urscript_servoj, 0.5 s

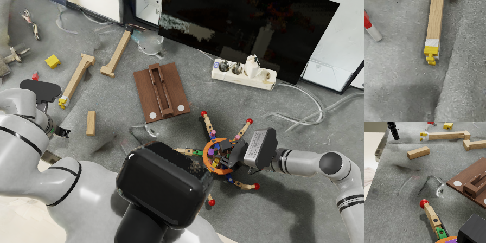R joints 37 90 -128 -73 104 57 -80, 298 -22 104, -5 71 -71, 100 8 0, 26. L joints 13 -53 139 124 -24 -55 -79, 111 437 59, 13 23 -97, 33 -93 -17, 24. Camera 2 -65 1013, 32 19 -93, 51 -86 0
servoj([0.6462, 1.5679, -2.2292, -1.2778, 1.8125, 0.9889, -1.3982]) # right
rq_move(154) # right
servoj([0.2322, -0.9199, 2.4246, 2.1675, -0.4235, -0.9622, -1.3869]) # left
rq_move(161) # left

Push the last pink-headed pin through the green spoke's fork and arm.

rq_move(255) # right
servoj([0.5139, -0.8499, 2.3063, 2.0768, -0.3506, -0.7100, -1.5216]) # left
rq_move(162) # left
